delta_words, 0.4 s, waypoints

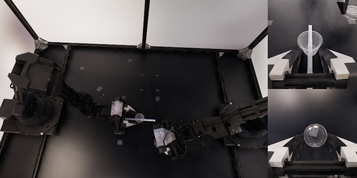R 115 745 99, -44 90 -8, -20 0 98, 45. L 17 768 206, 90 43 -5, -5 1 -100, 32. Camera 782, 0 91 43, 100 0 0

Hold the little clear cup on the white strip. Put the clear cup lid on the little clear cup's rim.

R left 34 up 42 away 39 tipnear 1 cw 6 tipleft 1 close 4 L close 3
